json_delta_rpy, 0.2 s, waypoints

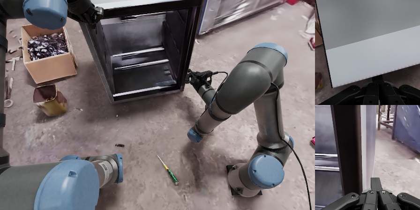R 561 -146 176, 92 32 -21, 33 -94 0, 0. L 442 281 546, 43 -1 -90, -2 -100 0, 1. Camera -143 47 938, 53 -1 -85, 0 -100 1

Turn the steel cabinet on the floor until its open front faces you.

{"right": {"position": {"x": -4.1, "y": 10.1, "z": 0.1}, "rotation": {"roll": 0.6, "pitch": 0.0, "yaw": 0.0}}, "left": {"position": {"x": 6.8, "y": 3.0, "z": 3.4}, "rotation": {"roll": -0.1, "pitch": -0.8, "yaw": -0.1}}}
